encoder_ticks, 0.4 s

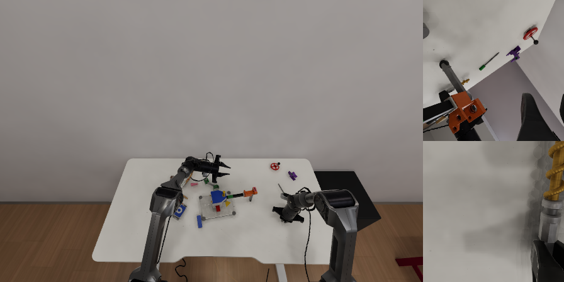R joints 6 123 -51 -2 19 32, 302 -279 19, -1 -2 -100, -41 -91 2, 8. L joints -13 148 -115 -72 57 -33, 514 8 150, 15 -86 -48, 82 -16 55, 26. Camera -49 76 1019, 67 2 -75, 1 -100 -2
2115,3453,1471,2022,2265,2407,8,1906,3727,741,1229,2692,1675,26

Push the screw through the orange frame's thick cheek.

2112,3372,1426,2056,2339,2041,0,1906,3727,741,1229,2692,1675,26
